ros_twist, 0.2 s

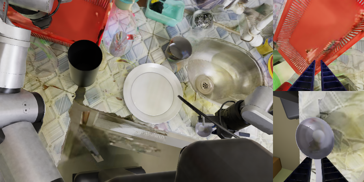R 188 -360 18, -19 4 -98, 97 -17 -19, 22. L 595 306 166, 42 -4 -91, -85 -38 -37, 15. Camera 153 196 842, 24 -27 -93, -8 -96 26

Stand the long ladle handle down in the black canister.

right_twist: {linear: {x: 0.001, y: 0.000, z: 0.000}, angular: {x: 0.01, y: 0.01, z: 0.01}}
right_gripper: {position: 0.000}
left_twist: {linear: {x: 0.000, y: 0.000, z: 0.000}, angular: {x: 0.00, y: 0.00, z: 0.00}}
left_gripper: {position: 0.015}
